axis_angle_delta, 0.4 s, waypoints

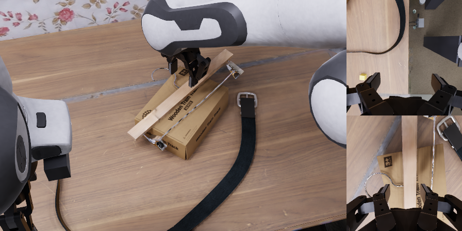R 682 -73 119, 0 0 -100, -83 -55 0, 52. L 328 249 305, 0 1 -100, -100 2 0, 85. Camera 20 115 871, 58 -14 -80, -24 -97 0

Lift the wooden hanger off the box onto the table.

right position: 0.3 0.1 -0.5; rotation: 0.11 -0.29 0.95 0.6; gripper: 5.2
